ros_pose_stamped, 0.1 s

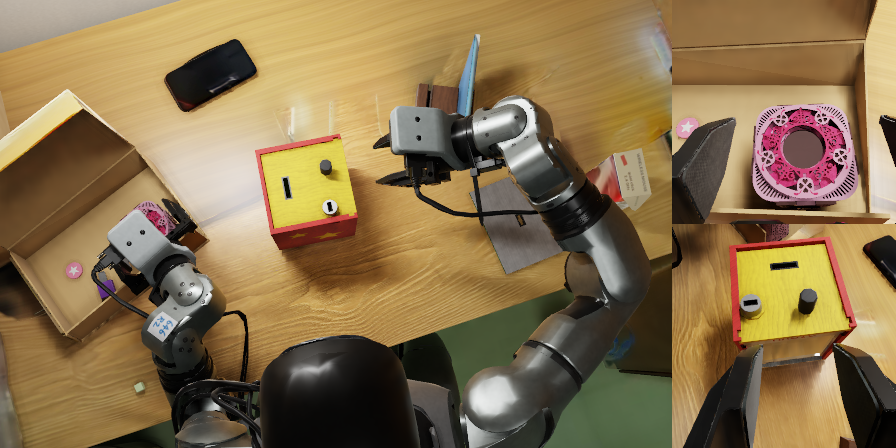R 305 -80 195, 7 78 -62, 100 -10 0, 36. L 296 242 90, 71 47 -52, 55 -84 0, 81. Camera 97 10 942, 19 -3 -98, -15 -99 0
right_pose: {position: {x: 0.3049, y: -0.0798, z: 0.1947}, orientation: {x: -0.666, y: -0.605, z: -0.322, w: 0.293}}
right_gripper: {position: 0.0363}
left_pose: {position: {x: 0.2956, y: 0.2424, z: 0.0905}, orientation: {x: -0.837, y: -0.248, z: -0.467, w: 0.141}}
left_gripper: {position: 0.0807}

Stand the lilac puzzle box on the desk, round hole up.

right_pose: {position: {x: 0.3050, y: -0.0800, z: 0.1946}, orientation: {x: -0.666, y: -0.605, z: -0.322, w: 0.294}}
right_gripper: {position: 0.0356}
left_pose: {position: {x: 0.2957, y: 0.2421, z: 0.0889}, orientation: {x: -0.838, y: -0.246, z: -0.467, w: 0.140}}
left_gripper: {position: 0.0816}
